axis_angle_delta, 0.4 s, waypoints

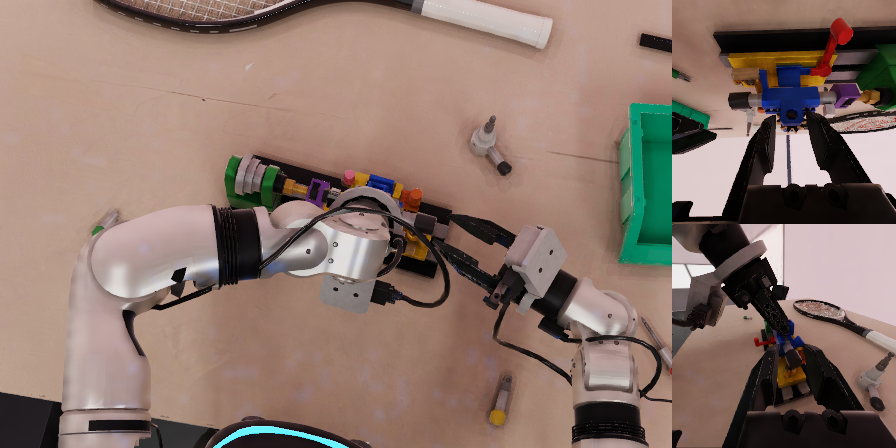R 328 -84 114, 35 93 -9, 94 -35 2, 27. L 342 0 101, 48 -3 -88, 7 100 0, 32. Camera 81 -19 936, 27 6 -96, 22 -98 0

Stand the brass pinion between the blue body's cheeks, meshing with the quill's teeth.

right position: 0.4 -0.6 0.6; rotation: -0.21 0.33 -0.92 17.6; gripper: 3.7
left position: -0.3 0.0 0.5; rotation: -0.61 0.13 -0.78 0.1; gripper: 4.4
